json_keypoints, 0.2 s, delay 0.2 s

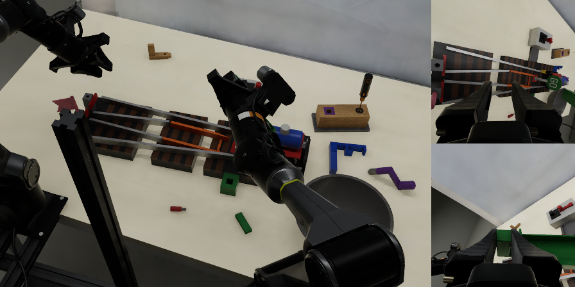R 270 -78 308, 83 53 -18, 18 -57 -80, 18. L 292 247 207, 40 -43 -81, 28 -78 56, 28. Camera -360 -317 960, 57 25 -78, 40 -92 0
{"right": {"points": [170.4, -141.1, 330.1, 266.5, -67.1, 323.3, 273.4, -88.6, 293.0]}, "left": {"points": [243.4, 298.6, 303.9, 298.1, 228.0, 220.4, 284.9, 265.6, 193.7]}}

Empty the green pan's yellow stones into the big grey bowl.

{"right": {"points": [161.8, -103.1, 330.1, 250.4, -21.5, 328.0, 259.2, -33.9, 315.0]}, "left": {"points": [243.5, 298.7, 304.0, 298.2, 227.9, 220.4, 284.8, 265.7, 193.6]}}
